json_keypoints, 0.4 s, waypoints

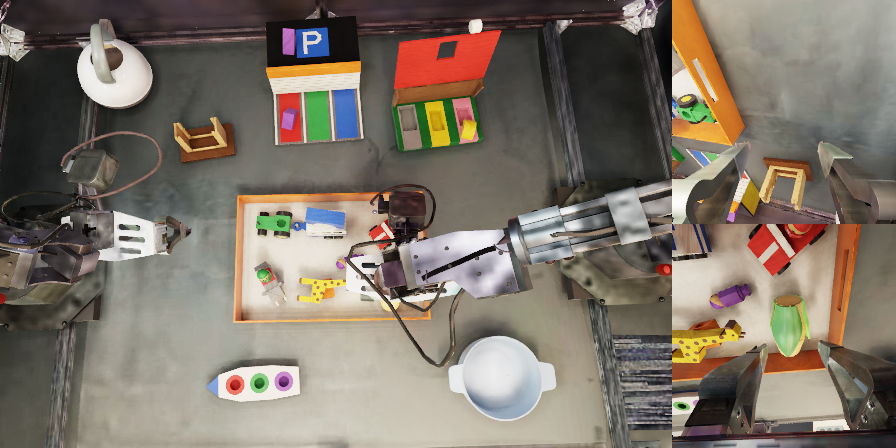R -60 -98 61, 0 0 -100, -7 -100 0, 54. L 40 255 82, 34 -31 -88, 15 95 -28, 62. Camera -108 -17 725, 22 1 -98, -4 -100 -2
{"right": {"points": [-59.6, -98.4, 180.9, -57.4, -61.3, 61.0, -62.4, -134.6, 60.8]}, "left": {"points": [-1.5, 293.1, 188.6, 46.2, 294.4, 71.0, 33.4, 216.3, 93.8]}}

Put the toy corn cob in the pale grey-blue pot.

{"right": {"points": [-53.5, -96.9, 149.7, -51.0, -60.9, 29.4, -57.2, -134.7, 30.0]}, "left": {"points": [-1.5, 293.0, 188.7, 46.2, 294.2, 71.1, 33.4, 216.2, 94.0]}}
